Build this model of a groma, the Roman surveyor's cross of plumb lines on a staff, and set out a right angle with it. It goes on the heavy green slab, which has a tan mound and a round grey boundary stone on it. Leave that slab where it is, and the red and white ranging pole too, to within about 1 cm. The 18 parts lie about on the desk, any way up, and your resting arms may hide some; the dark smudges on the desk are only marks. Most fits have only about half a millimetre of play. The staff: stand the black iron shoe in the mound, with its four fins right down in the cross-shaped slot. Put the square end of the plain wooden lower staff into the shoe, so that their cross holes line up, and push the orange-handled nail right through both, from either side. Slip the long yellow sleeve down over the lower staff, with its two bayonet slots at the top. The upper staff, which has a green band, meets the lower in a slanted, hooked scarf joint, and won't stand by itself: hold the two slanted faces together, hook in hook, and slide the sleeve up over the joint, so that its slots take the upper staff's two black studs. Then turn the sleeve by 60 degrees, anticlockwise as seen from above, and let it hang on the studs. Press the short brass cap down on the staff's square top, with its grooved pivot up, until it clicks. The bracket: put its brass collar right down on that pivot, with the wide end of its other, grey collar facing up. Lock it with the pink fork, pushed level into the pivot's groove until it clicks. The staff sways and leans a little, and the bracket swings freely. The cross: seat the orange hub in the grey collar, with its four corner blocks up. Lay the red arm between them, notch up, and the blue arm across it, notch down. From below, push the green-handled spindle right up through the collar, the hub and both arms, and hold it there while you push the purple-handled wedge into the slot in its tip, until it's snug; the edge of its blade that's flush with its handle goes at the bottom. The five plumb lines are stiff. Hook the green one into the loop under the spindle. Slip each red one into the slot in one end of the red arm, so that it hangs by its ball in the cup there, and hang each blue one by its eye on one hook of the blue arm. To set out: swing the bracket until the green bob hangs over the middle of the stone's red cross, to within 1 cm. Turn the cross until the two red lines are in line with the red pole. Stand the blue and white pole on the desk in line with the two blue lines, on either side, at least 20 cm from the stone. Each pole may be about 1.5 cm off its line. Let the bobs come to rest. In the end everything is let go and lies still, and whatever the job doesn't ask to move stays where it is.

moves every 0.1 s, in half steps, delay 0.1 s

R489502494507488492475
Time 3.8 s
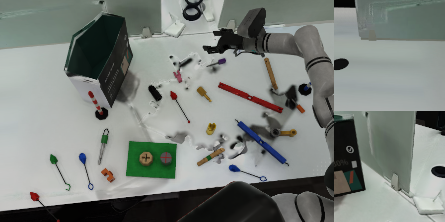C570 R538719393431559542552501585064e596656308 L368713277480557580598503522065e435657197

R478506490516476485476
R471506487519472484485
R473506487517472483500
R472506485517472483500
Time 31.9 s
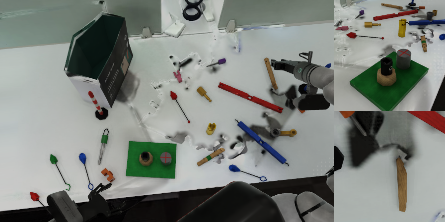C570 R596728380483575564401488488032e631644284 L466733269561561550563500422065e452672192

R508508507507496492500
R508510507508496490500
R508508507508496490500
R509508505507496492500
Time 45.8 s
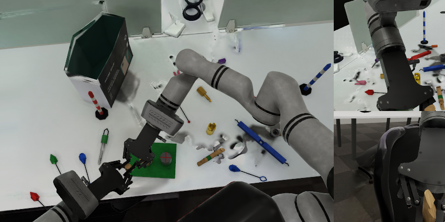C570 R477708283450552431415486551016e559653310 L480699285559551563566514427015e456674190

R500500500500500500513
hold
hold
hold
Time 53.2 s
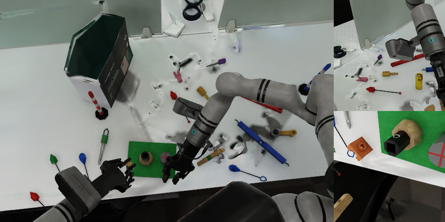C570 R505723278454561436583556494030e589656310 L481697287555554563571509430015e456674192

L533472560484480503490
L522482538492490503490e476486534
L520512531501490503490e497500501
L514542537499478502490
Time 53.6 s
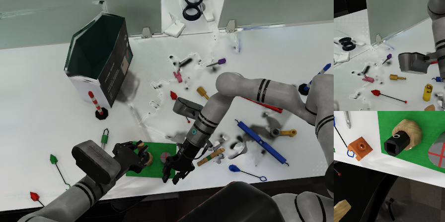C570 R505723278454561436583556494030e589656310 L487693297548559565579503439015e455674200

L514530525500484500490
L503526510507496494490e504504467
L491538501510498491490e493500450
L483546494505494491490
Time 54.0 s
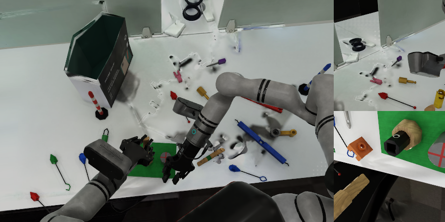C570 R505723278454561436583556494030e589656310 L490700302544556570584504445015e459676197

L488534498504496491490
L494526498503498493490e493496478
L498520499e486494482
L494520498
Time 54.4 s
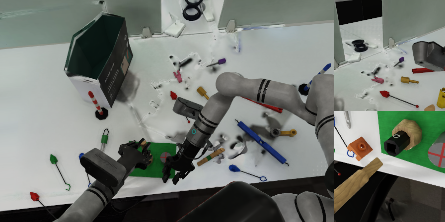C570 R505723278454561436583556494030e589656310 L488706301545551573585501447015e460676190

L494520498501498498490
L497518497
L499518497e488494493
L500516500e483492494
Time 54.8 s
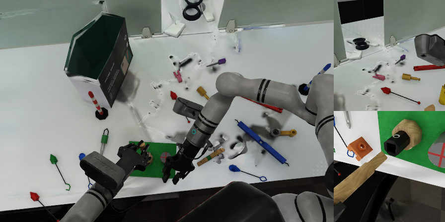C570 R505723278454561436583556494030e589656310 L488709301545550574585501447015e460676189

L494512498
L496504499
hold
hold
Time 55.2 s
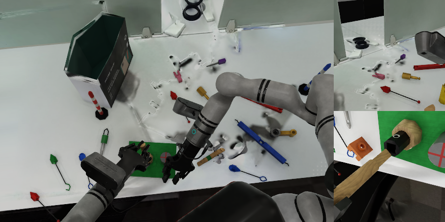C570 R505723278454561436583556494030e589656310 L488711301545550574585501448015e458675188

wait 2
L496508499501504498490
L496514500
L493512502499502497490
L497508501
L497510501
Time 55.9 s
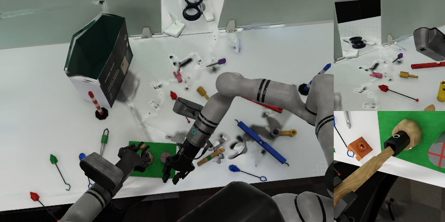C570 R505723278454561436583556494030e589656310 L487713301548549573584500445015e457674189

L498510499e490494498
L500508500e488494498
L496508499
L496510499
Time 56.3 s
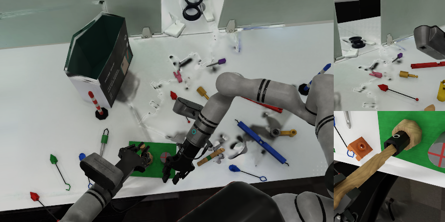C570 R505723278454561436583556494030e589656310 L487714301548549573584499445015e456674189

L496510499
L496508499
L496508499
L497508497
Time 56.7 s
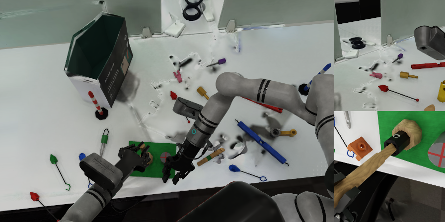C570 R505723278454561436583556494030e589656310 L487714301548548573584499445015e455674189

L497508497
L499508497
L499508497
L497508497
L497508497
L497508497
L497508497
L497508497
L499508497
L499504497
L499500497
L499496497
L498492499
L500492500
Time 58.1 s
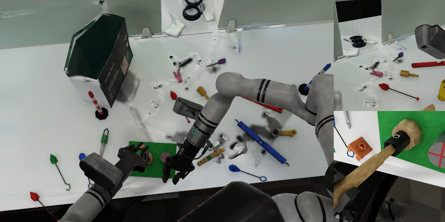C570 R505723278454561436583556494030e589656310 L487714301548549573584499446015e455674189

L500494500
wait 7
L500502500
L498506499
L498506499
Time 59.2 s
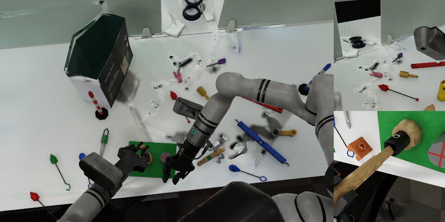C570 R505723278454561436583556494030e589656310 L487713301548549573584500445015e455673189

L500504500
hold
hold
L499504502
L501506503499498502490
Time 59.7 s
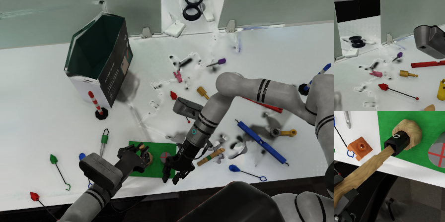C570 R505723278454561436583556494030e589656310 L487714301548549573584500445015e455673189

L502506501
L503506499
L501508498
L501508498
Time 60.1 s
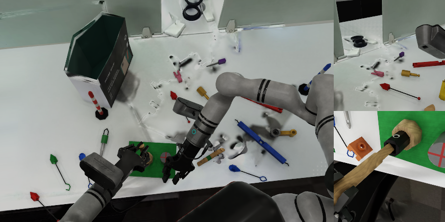C570 R505723278454561436583556494030e589656310 L487714301547550573584501446015e455674189

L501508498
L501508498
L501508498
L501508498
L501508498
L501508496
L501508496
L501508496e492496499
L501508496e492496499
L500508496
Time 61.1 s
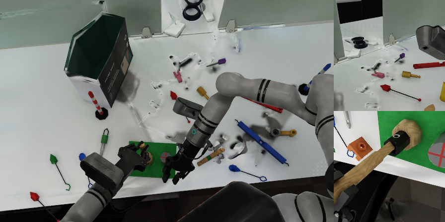C570 R505723278454561436583556494030e589656310 L487714302547549574584501446015e455673189

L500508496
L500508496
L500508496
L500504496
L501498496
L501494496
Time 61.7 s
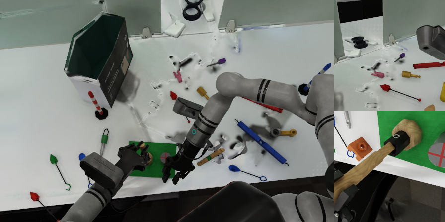C570 R505723278454561436583556494030e589656310 L487714302547549574584500446015e455673189

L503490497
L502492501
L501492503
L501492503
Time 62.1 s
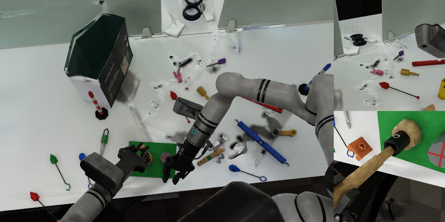C570 R505723277454561436583556494030e589656310 L487714301547551572584500446015e454673188

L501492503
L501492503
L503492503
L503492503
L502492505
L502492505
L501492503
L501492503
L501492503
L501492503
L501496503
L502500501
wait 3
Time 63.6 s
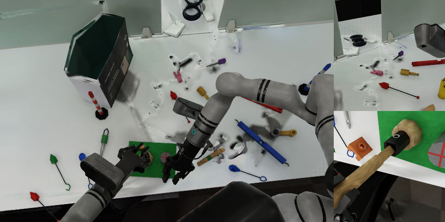C570 R505723277454561436583556494030e589656310 L487714301547550573584501446015e454673188

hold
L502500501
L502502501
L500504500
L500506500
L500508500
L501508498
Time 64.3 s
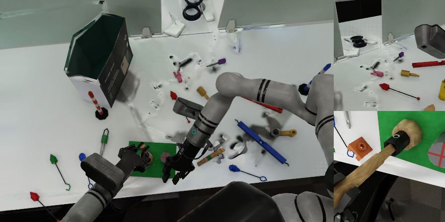C570 R505723277454561436583556494030e589656310 L487714301547549573584501446015e455673188

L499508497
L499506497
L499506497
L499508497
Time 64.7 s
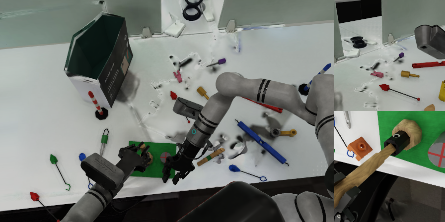C570 R505723277454561436583556494030e589656310 L487714301547549573584500446015e455673188

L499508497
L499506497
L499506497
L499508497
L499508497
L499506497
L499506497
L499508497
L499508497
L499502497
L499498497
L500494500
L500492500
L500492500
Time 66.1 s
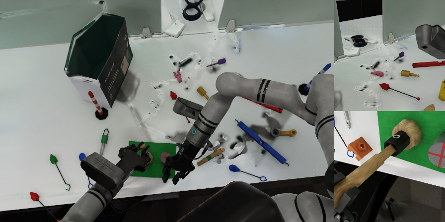C570 R505723277454561436583556494030e589656310 L487714301547550573584500446015e454673189

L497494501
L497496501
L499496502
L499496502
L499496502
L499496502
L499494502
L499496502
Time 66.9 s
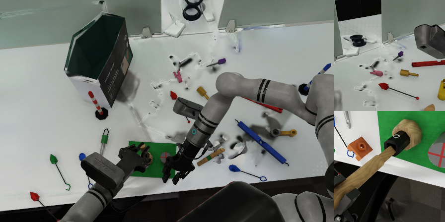C570 R505723277454561436583556494030e589656310 L487714301547550573584500446015e454673189

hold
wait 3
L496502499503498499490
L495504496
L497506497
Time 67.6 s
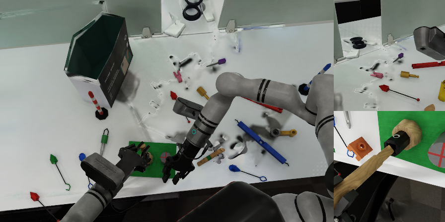C570 R505723277454561436583556494030e589656310 L487713301547549573584501446015e454673188

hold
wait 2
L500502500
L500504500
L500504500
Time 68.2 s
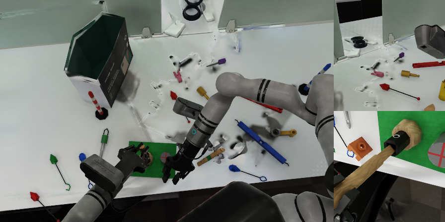C570 R505723277454561436583556494030e589656310 L487714301547549574584501446015e455673188

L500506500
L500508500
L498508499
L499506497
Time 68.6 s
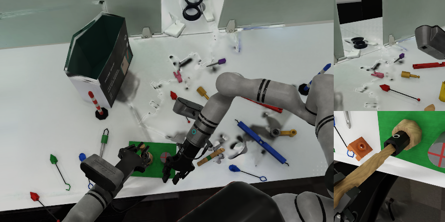C570 R505723277454561436583556494030e589656310 L487714301547548574584500446015e455673188

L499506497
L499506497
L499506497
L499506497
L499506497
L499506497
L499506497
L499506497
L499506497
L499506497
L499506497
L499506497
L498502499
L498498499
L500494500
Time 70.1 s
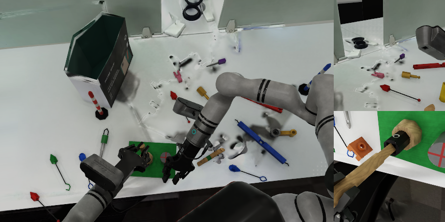C570 R505723277454561436583556494030e589656310 L487714301547548574585500447015e455673188

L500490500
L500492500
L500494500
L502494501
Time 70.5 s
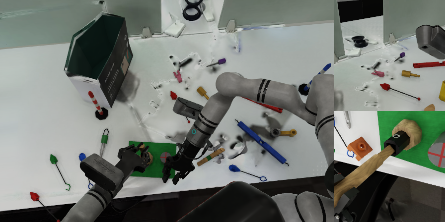C570 R505723277454561436583556494030e589656310 L487714301546549574585500447015e455673188

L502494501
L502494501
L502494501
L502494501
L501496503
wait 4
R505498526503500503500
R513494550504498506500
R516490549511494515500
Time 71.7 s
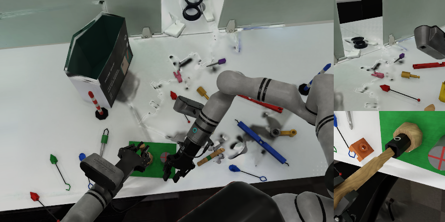C570 R506723280453561436582557495030e589656310 L487713301547549574584500446015e455673188

R516484532519488524500
R517486517520486527500
R516490515520486527500
R513492511517486528500 L493478489499500497490
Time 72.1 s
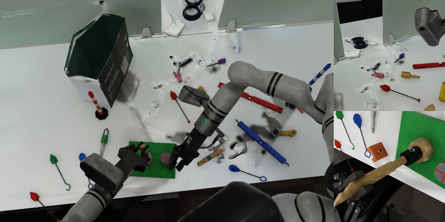C570 R509720286448560439570571511030e594655310 L487713301547549574584500446015e454673188

R511492511517486528500 L487456478
R511494506516488525500 L512460468490508498490
R509496505514488525500 L541476460478514496490
R507496505511492517500 L542482469483514500490
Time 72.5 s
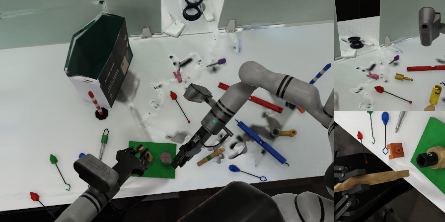C570 R510719288443557441551581529030e598656307 L489706296550552569583493445015e450670187

R506496502509492516500 L544486470483514500490
R506496502510488523500 L555488463476516495490
R504498501508492518500 L548488469482514497490
R502498501508490518500 L548488469482514497490
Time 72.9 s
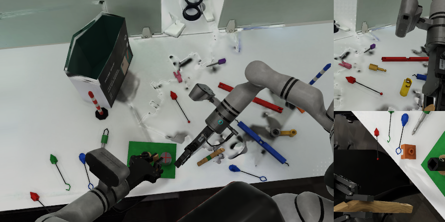C570 R512718289439553442537584539030e600658305 L499703290558559556577481439015e445667193

R502496501511488521500 L553488467480516497490
R502496501508490518500 L550486470482516497490
R503496499509488521500 L525492484492508499490
R503496499513486527500 L508498497
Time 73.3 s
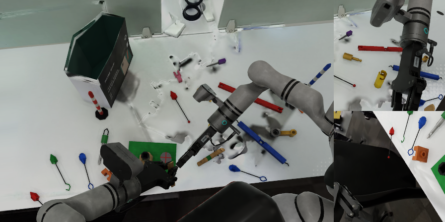C570 R512718289437549440520585549030e600659304 L508700284564564542571471436015e442664201

R501492498515484529500
R501494498515484529500
R501492498514482531500
R501490496513482528500
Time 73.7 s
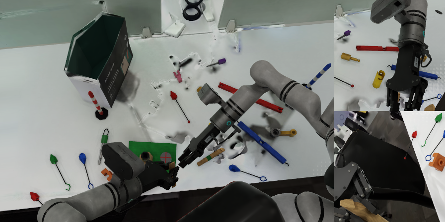C570 R513717289434542438494580560030e597661303 L508700284564564542571471435015e442664201

R500488496513482528500
R500488496515482529500
R500486494515482529500
R500486494515482529500
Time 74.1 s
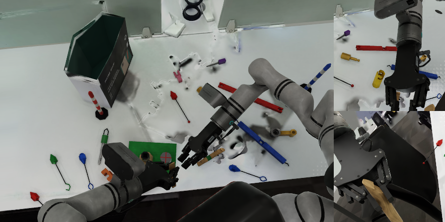C570 R514715289435536433469568567030e592662304 L508700284564564542571471435015e442664201

R503484493515482529500
R503482493515482529500
R505482491513484527500
R504484491513486522500
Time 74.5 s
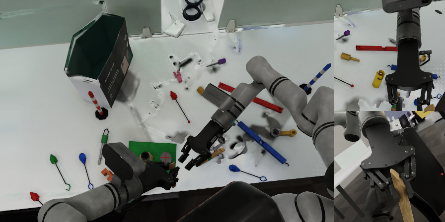C570 R515712287437530428447550568030e588661306 L508700284564564542571471435015e442664201

R505488493511488517500
R504488495509488516500
R505488493511488517500
R505486493511488517500
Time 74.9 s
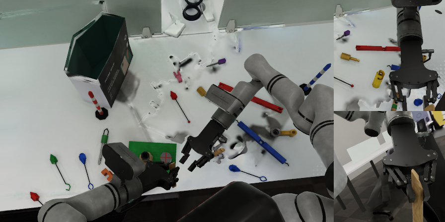C570 R516710286440528425434536566030e586661307 L508700284564564542571471435015e442664201

R503492497507492511500
hold
hold
hold
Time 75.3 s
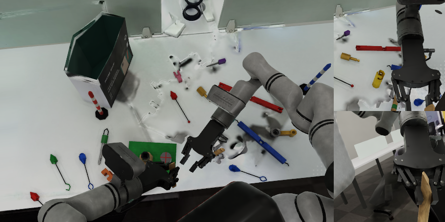C570 R517709285441527424429529565030e585660307 L508700284564564542571471435015e442664201

hold
R480490490
R463486484
R463486484
R476492489
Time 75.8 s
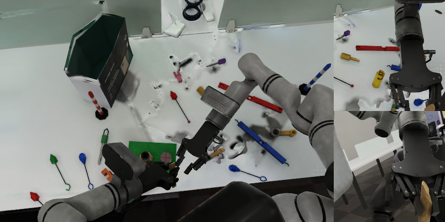C570 R512707283442527423429529564030e585661307 L508700284564564542571471435015e442664201

R481498488
R484504485
R489504485
R492506486
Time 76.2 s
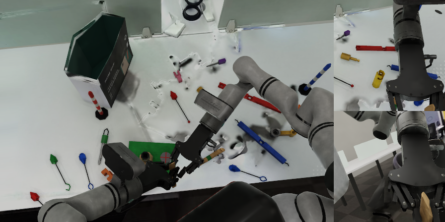C570 R509706281441527423429529564030e585662305 L508700284564564542571471435015e442664201

R492506488
R493504491
R493504489
R492506486
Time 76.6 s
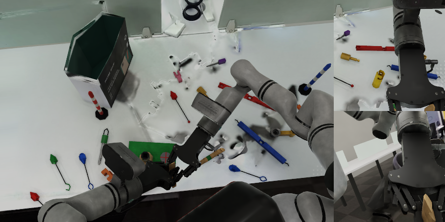C570 R507707278441527424429529564030e585663304 L508700284564564542571471435015e442664201

R497504492
R499502497500500500470
R501502498500500500470
R501502498500500500483
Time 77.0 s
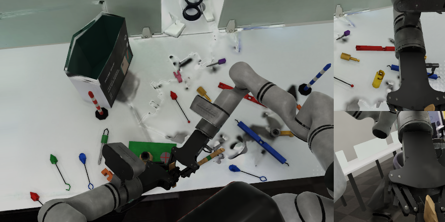C570 R506707277441527423429529564016e585664304 L508700284564564542571471435015e442664201

R500502500501500498486
R500502500501500498486
R501502498500500500486
hold
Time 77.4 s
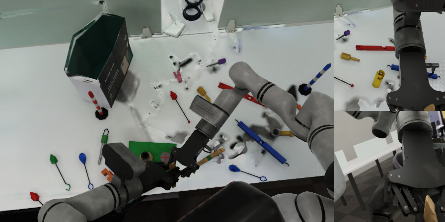C570 R506707277442527424429529564015e585664304 L508700283564564541571471435015e442664201

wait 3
L500500500500500500517
L500498500500500500517
L500498500500500500513
hold
hold
